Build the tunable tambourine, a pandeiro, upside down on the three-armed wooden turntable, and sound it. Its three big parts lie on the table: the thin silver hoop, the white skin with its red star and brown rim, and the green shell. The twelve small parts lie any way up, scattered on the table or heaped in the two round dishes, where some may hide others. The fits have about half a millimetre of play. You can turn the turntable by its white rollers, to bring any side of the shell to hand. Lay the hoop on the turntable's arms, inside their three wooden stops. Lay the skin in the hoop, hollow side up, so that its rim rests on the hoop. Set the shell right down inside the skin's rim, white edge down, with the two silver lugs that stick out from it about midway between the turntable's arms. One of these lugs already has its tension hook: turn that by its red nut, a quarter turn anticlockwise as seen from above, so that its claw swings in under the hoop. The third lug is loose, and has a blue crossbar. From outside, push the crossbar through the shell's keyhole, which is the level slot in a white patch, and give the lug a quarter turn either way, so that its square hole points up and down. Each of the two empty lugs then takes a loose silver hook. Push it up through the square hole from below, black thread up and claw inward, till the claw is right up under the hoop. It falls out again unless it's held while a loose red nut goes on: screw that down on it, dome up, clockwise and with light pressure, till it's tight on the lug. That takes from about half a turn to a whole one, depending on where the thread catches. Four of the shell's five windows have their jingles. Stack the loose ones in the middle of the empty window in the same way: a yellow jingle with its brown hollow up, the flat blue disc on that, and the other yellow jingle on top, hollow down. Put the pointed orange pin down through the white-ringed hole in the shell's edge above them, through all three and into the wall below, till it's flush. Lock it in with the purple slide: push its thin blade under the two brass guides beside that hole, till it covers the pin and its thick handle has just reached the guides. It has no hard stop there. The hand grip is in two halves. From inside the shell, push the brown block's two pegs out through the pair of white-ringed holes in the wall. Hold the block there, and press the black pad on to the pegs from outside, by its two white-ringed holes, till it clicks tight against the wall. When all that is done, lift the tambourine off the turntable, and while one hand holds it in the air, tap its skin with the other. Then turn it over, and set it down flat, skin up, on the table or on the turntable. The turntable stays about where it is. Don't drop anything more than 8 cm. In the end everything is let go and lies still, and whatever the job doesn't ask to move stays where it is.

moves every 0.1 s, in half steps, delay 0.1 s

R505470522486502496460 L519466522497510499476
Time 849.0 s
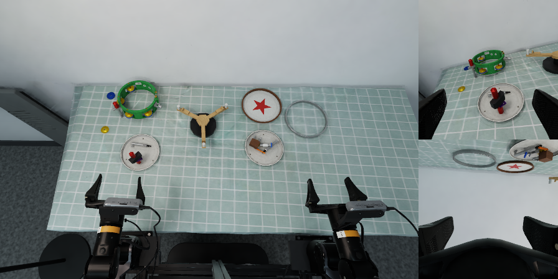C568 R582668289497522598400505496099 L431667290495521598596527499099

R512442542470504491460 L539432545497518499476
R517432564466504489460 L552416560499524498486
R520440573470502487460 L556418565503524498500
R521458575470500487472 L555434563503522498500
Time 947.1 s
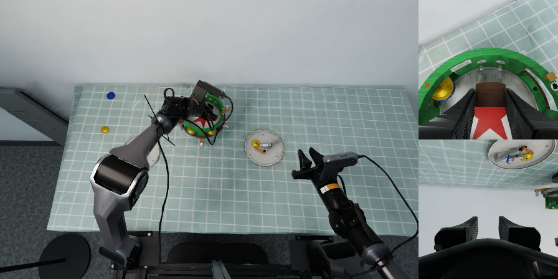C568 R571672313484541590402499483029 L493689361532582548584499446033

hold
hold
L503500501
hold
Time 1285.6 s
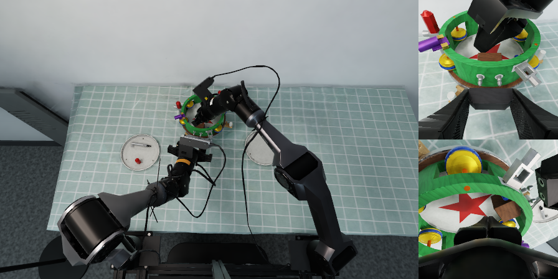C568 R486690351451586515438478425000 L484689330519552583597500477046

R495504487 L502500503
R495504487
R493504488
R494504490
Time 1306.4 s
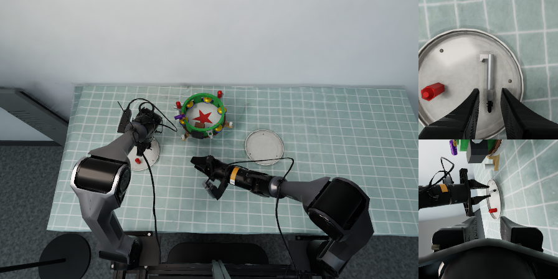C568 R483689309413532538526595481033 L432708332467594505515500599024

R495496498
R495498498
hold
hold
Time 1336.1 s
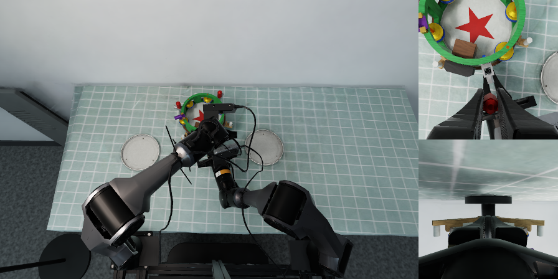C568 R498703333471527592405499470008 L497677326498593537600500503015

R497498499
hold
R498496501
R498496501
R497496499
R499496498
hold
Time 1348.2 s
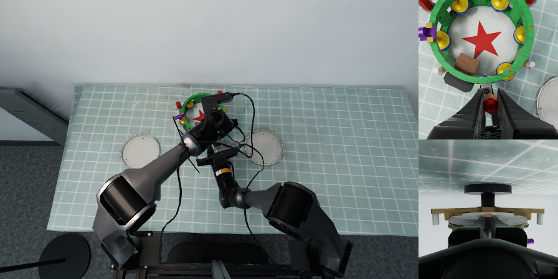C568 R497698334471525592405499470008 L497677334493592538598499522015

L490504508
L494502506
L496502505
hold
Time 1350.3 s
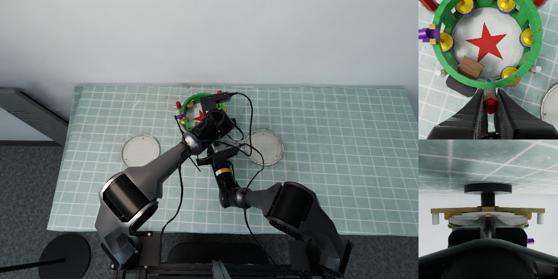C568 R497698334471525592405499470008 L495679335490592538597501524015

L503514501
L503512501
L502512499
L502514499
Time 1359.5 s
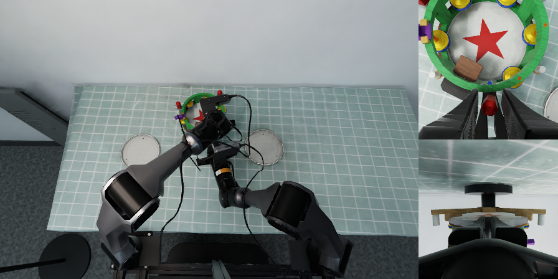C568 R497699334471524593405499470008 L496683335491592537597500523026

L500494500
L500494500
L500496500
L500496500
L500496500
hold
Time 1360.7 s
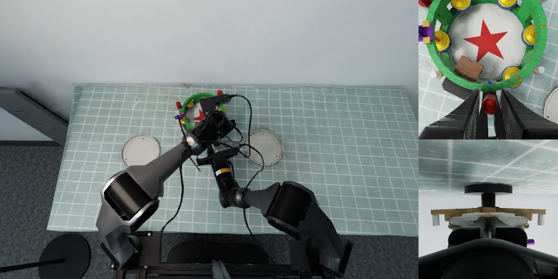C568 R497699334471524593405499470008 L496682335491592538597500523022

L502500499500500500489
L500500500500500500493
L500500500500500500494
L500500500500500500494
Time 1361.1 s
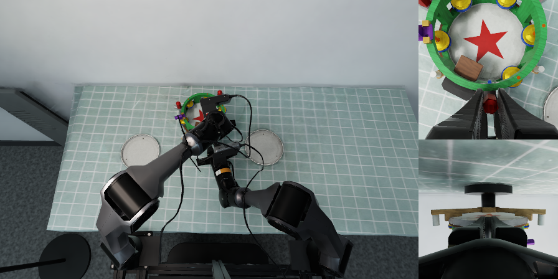C568 R497699334471524593405499470008 L496682335491592538597500523016

L500500500500500500504
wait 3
R502498499
R502496499
R500494500
R500492500
R502494499 L501500502500514500500
R502494499 L499500503501528502500
R500494500 L501500502501542502500
R500494500 L504500500500546500500
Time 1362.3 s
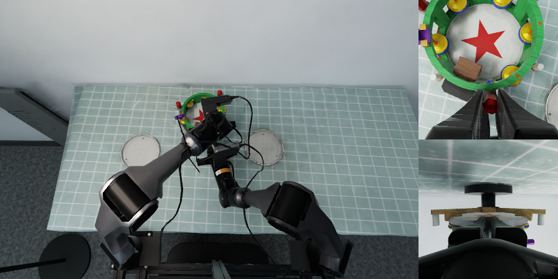C568 R497698334471524592405499470008 L496682335492592539599502515016

R502494499 L505500502499546498500
R502496499 L504502500499548498500
R503496501 L507502501501548497500
L507502501501548497500
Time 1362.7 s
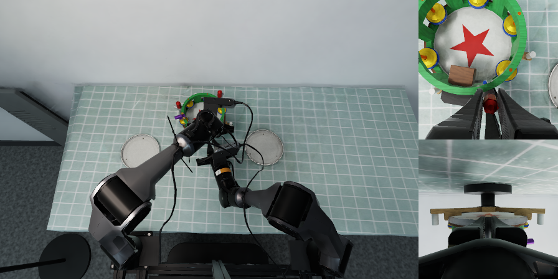C568 R497698334470525592405499470008 L496681335502592539599502490016

L507502501501546497500
L507502501501546497500
L507502501501546497500
L507502501501548497500
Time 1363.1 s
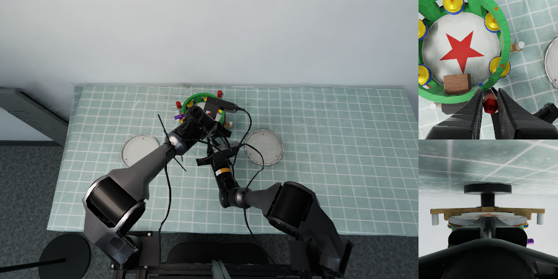C568 R497698334470525592405499470008 L497682335512592537594502465016

L507500501501548497500
L507500501501548497500
L506502499501546497500
L506502499501546497500
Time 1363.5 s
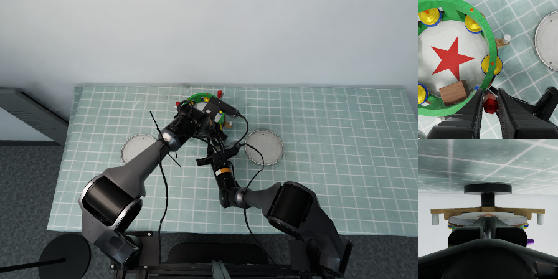C568 R497698334470525592405499470008 L498682335521592532581502442016

L504500500501546497500
L504502500501546497500
L506502499501546497500
L506502499499546498500
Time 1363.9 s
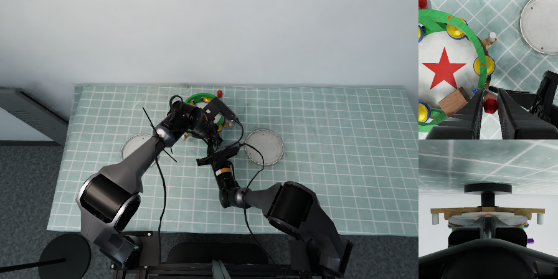C568 R497698334470525592405499470008 L498682334529592526564502423016

L506500499499546498500
L505500497499546498500
L505500497499546498500
L505500497499546498500
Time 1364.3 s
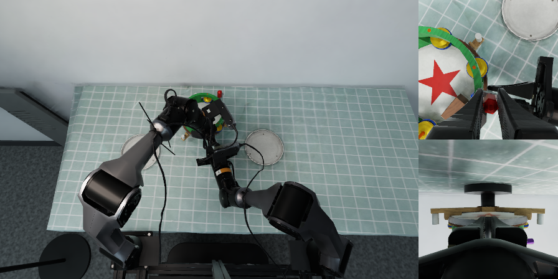C568 R497698334470525592405499470008 L498682334534592517542502409016

L505500497498546497500
L503500498498546497500
L503500498498530497500
L504500500498516497500
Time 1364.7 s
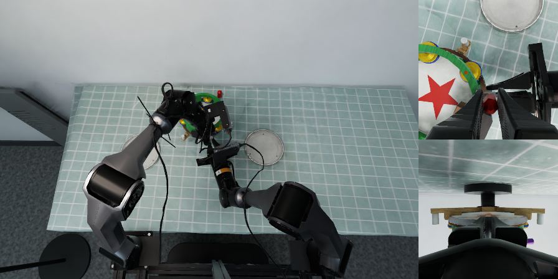C568 R497698334470525592405499470008 L498682333537593508518502402016

L503500501498504497500
L504500503
L505500504
L505498504
L504500503
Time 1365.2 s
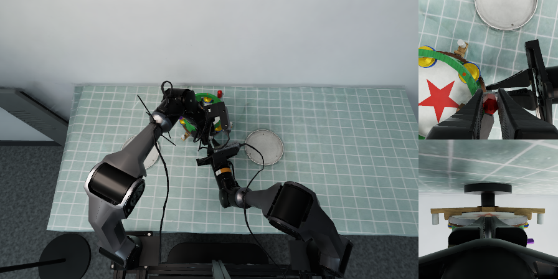C568 R497698334470525592405499470008 L499682333537593507514501401016

hold
hold
hold
hold
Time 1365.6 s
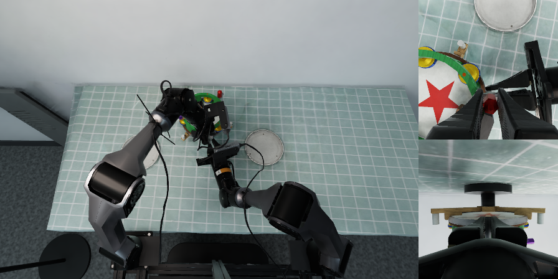C568 R497698334471525592405499470008 L499682333538592506514501401016

R500502500
R499504498
R499506498
R499508498
R500506500 L501500502500500500514
R500506500 L500500500500500500511
R500506500 L499500503500484500507
R500506500 L499504503500470500500
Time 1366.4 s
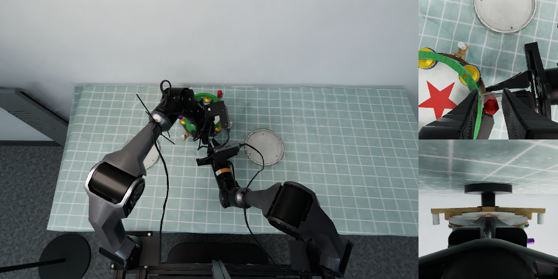C568 R498698334471525592405499470008 L499681334539592506514501401027

R500506500 L497504504499456498500
R500504500 L496502500498450501500
R498504501 L494500501499450503500
R498504501 L494498501501450502500
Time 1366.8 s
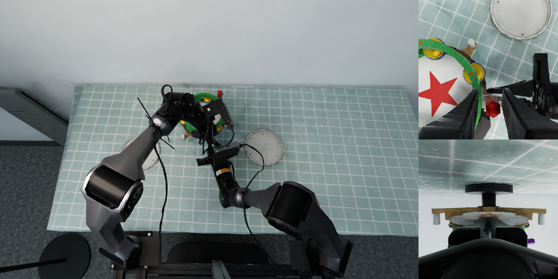C568 R498698334471524593405499470008 L499682335538592514536499407027

R498504501 L492498502501450502500
R497504499 L492498502501448502500
R497504499 L492498502501448502500
L491498500501450502500
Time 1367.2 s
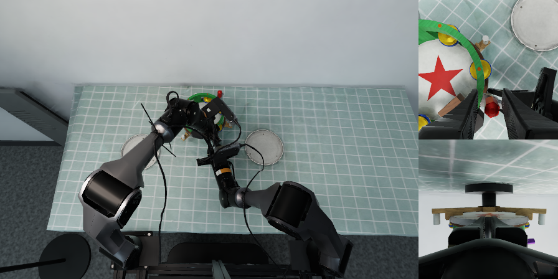C568 R498698334471524593405499470008 L499682335532592523560499420027

L491498500501450502500
L491498500501450502500
L492498502501450502500
L490498503503450501500
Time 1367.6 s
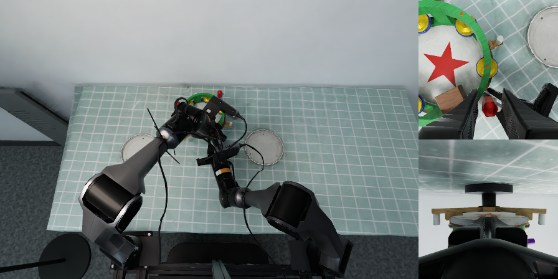C568 R498698334471524593404499470008 L499682335524592530580499440027

L489496501503450501500
L489496501503450501500
L489496501503450501500
L489496501501448502500
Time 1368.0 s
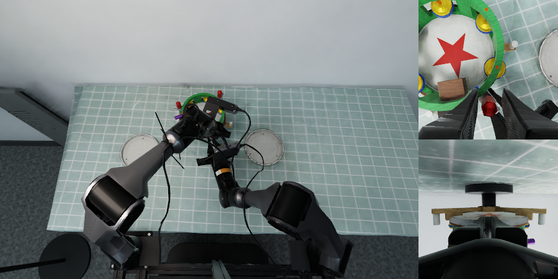C568 R498698334471524593404499470008 L498682335515592536593499464027

L489496501501448502500
L489498501500448504500
L488502500500450504500
L488502500500450504500
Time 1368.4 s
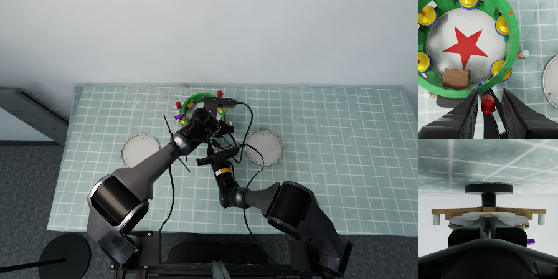C568 R498698334471524593405499470008 L497681335505592539600498491027

L487502501500450504500
L488500502500448504500
L488500502500464504500
L489500501503480505500
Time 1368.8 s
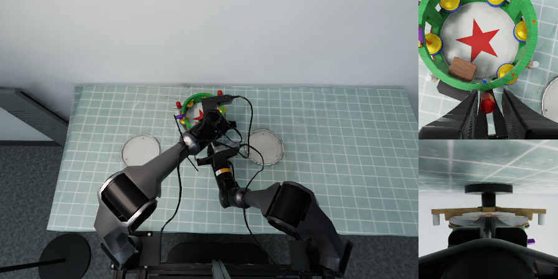C568 R498698334471524593405499470008 L497682335495593538598498518027

L491500500503494505500
L494500501503498505500
L492500502
L492500502
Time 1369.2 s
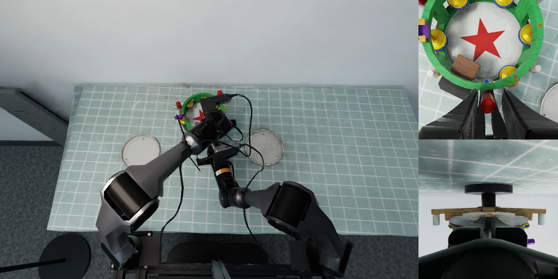C568 R498698334471524593405499470008 L497682335493592538597498523027

L494500501
L496500500
hold
hold
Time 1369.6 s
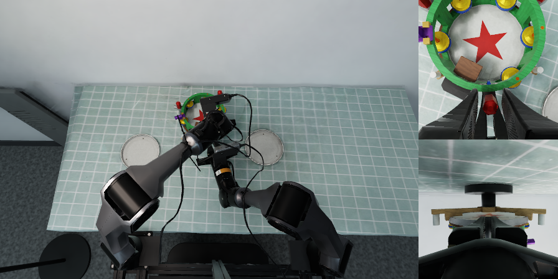C568 R498698334471524593405499470008 L496681336491592538597500524027

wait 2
L502500499500500500493
L502500499500500500493
L502500499500500500485
L500500500500500500489
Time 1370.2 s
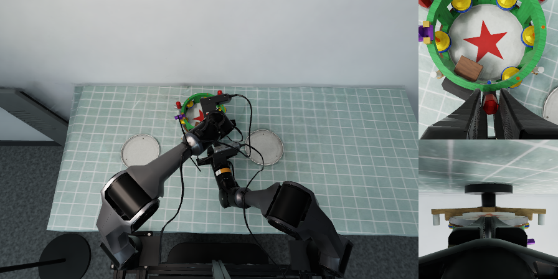C568 R498698334471524593405499470008 L496682335490592538597500524019

L500500500500500500494
L500500500500500500494
L500500500500500500494
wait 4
R500498500 L500500500500514500490
R501496502 L501500502500530500490
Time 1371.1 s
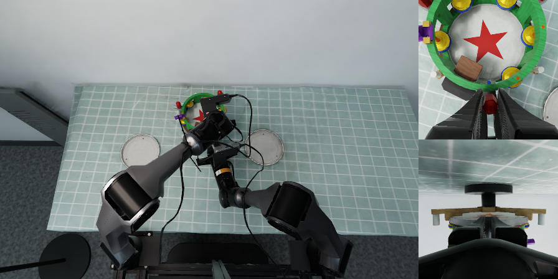C568 R498698334471524593405499470008 L496682335490592538597500524016

R501496502 L501500502500542500504
R501494502 L505498502500548500500
R500494500 L504498500501548497500
R499494498 L504500500501548497500
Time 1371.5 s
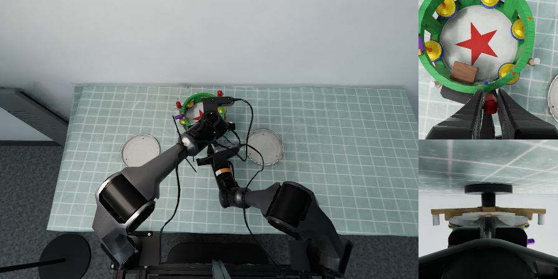C568 R497698334471524593405499470008 L496682335497592539600502503016

R499494498 L504498500501548497500
R500494500 L506498499501548497500
R500494500 L506500499501548497500
R502496499 L506500499501546497500
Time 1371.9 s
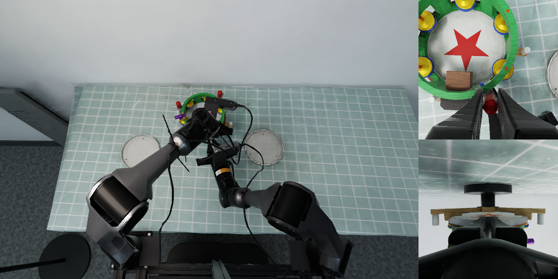C568 R497698334471525592405499470008 L497682335507592538597502477016

R502496499 L506500499501546497500
R503496501 L506498499501546497490
R503496501 L506500499501548497504
L506500499503548496500
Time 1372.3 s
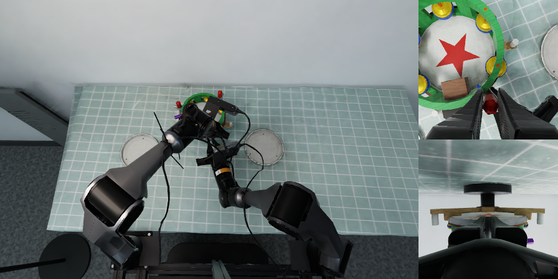C568 R497698334470525592405499470008 L497682335516592534588502453016

L506500499503548496500
L506498499503546496490
L506498499503546496490
L506500499501546497504
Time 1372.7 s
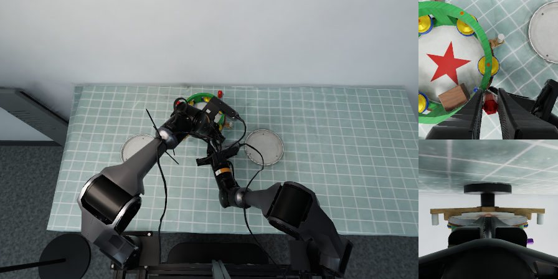C568 R497698334470525592405499470008 L498682335525592529573501432016

L506498499501548497500
L505498497501548497500
L505498497501548497490
L505498497501548497490
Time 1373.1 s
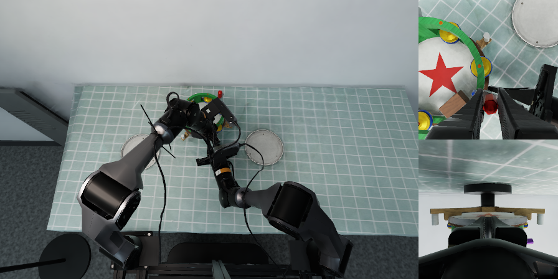C568 R497698334470525592405499470008 L498682334532592522554501416016

L505498497502548499504
L505498497502548499500
L505498497501550497500
L505498497501550497490
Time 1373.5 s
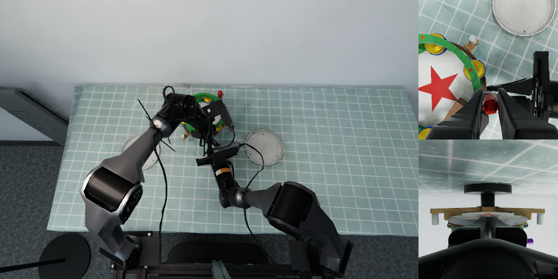C568 R497698334470525592405499470008 L498682334536593513531501405016

L503498498501534497490
L503498501501520497504
L503498501500508496500
L504498503500504496500
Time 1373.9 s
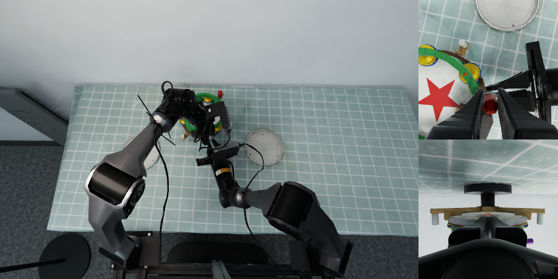C568 R497698334470525592405499470008 L499682333537593507515501401016

L504498503502504495500
L503498505
L502498503
hold
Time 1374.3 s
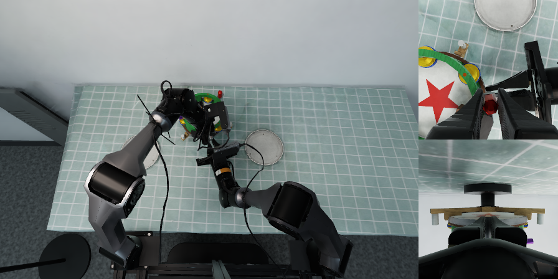C568 R497698334470525592405499470008 L499682333538592506514501401016

hold
hold
hold
L501498502500502500500
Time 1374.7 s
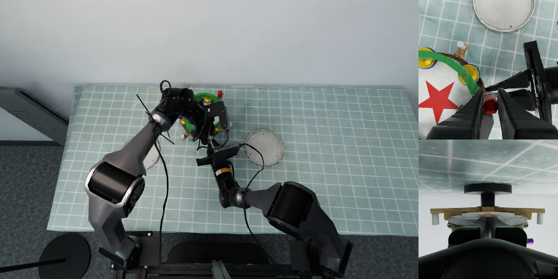C568 R497698334470525592405499470008 L499682333539592505513500401016

L503498501500508500500
L502498499500512500500
L500498500501514502500
L500498500501516502500
L500498500501516502500
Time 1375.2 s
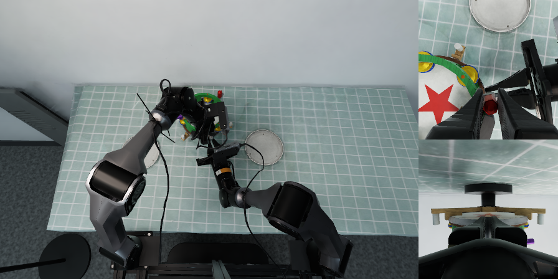C568 R498698334471525592405499470008 L499682333539592503507500400016

L500498500501510502500
hold
hold
hold
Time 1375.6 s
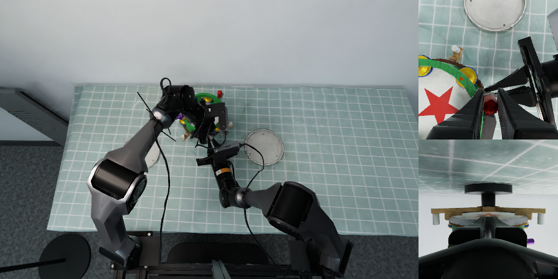C568 R498698334471525592405499470008 L499682333539592501502500400016

R499500498500500500516 L498498501500502500514
R498502497500500500516 L498498501500502500512
R498502497500500500513 L498500501500500500507
R498508497 L499500498
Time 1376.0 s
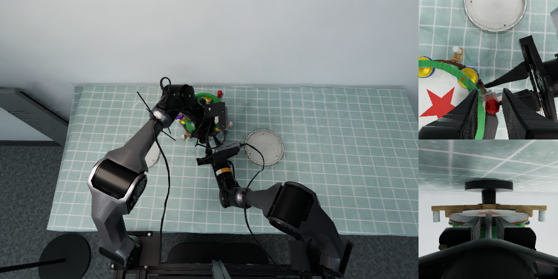C568 R498697334471523593404499470022 L499681334539592502501501400027

R498512497
R497514495
R497512495
R498512497
R499512498
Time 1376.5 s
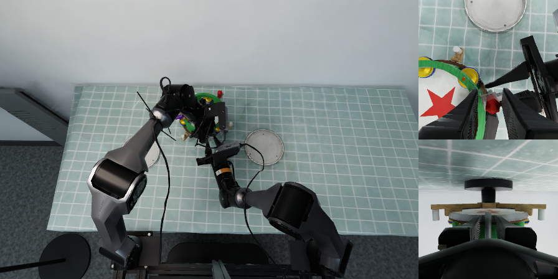C568 R497697334471523593405499470023 L499681334539592502501501400027

R500510500
R502508499
R502506499
R501504502
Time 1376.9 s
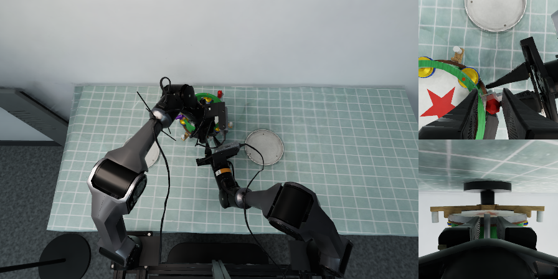C568 R497697334470524592405499470023 L499681334539592502501501400027

R501504502
hold
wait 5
R506500478499498498500 L497488499500496496500
R512500457 L495476498500490488500
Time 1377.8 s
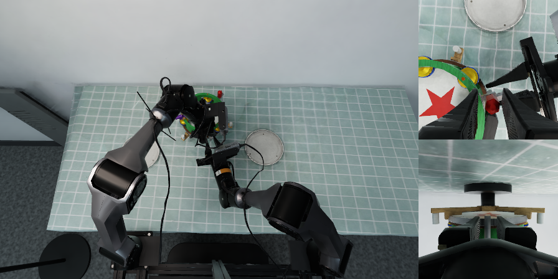C568 R497698333471525592405499470023 L499682333539592501502501400027

R514498460506490485500 L493464499502486483500
R511486475511484475500 L494454501503484480500
R508478489517478468500 L472460490506478478500
R506476494519476464500 L449470478508470477500
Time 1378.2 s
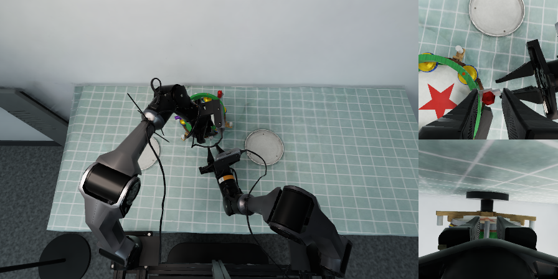C568 R499700327468528591407508465023 L497677332546589504509499400027

R503478498516482475500 L454480482507476484500
R504478500516482475540 L451482481510476485500
R507476501518480471540 L442480477512472484500
R507476501517482477540 L454484480511480487500
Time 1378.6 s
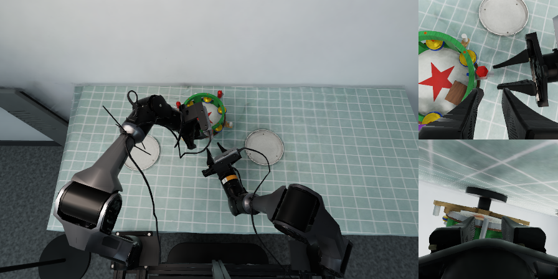C568 R500700327463528589414525456047 L489675328552584513525499403027

R508476502519482476529 L448482481512476484473
R508474502519480473516 L440480478512472484473
R506476503518484479505 L455482481510478485486
R508474502519482476500 L448482481510476485500
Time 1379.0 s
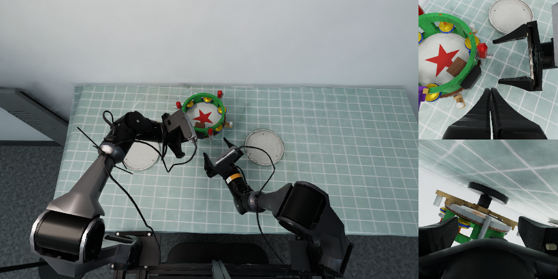C568 R502699327459528587423540450085 L479673323556579524540500408000

R509474504519482473500 L441482476512474484500
R509474504518484479500 L453484481509478488500
R509474504520484478500 L447484479511476487500
R512476505522482474500 L441482476510472485500
